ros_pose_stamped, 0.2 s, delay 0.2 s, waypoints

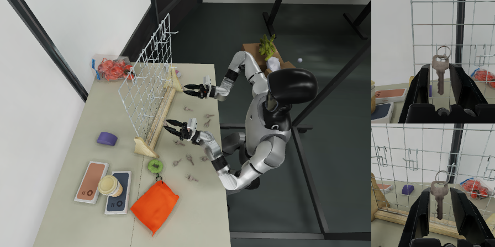R 337 -160 232, 99 8 15, 7 -100 6, 24. L 390 43 248, 93 -14 35, -14 -99 -2, 24. Camera 276 420 885, 6 -52 -85, -99 -11 0
right_pose: {position: {x: 0.3370, y: -0.1597, z: 0.2316}, orientation: {x: -0.651, y: -0.047, z: -0.757, w: 0.008}}
right_gripper: {position: 0.0236}
left_pose: {position: {x: 0.3899, y: 0.0427, z: 0.2476}, orientation: {x: 0.568, y: -0.048, z: 0.820, w: 0.054}}
left_gripper: {position: 0.0238}

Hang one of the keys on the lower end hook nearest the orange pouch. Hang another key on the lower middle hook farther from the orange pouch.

right_pose: {position: {x: 0.3559, y: -0.1693, z: 0.2656}, orientation: {x: -0.597, y: 0.001, z: -0.802, w: -0.007}}
right_gripper: {position: 0.0181}
left_pose: {position: {x: 0.3877, y: 0.0382, z: 0.2619}, orientation: {x: 0.544, y: -0.043, z: 0.836, w: 0.060}}
left_gripper: {position: 0.0184}
